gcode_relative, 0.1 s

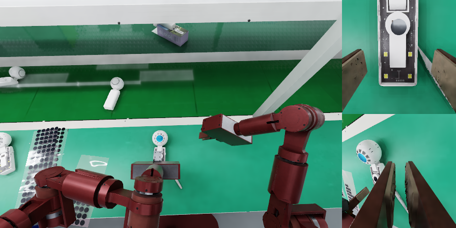R 449 -113 130, 19 53 -82, -12 -82 -56, 7. L 363 48 56, 34 0 -94, 0 -100 0, 59. Base. Head 0 60. Camera 227 5 675, 50 0 -87, 0 -100 0

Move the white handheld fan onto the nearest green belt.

T1 G91 G1 X0.0 Y0.0 Z0.0 A0.0 B0.0 C0.0 S6.9
T2 G91 G1 X2.4 Y0.4 Z-2.8 A-0.1 B-0.3 C0.1 S59.6
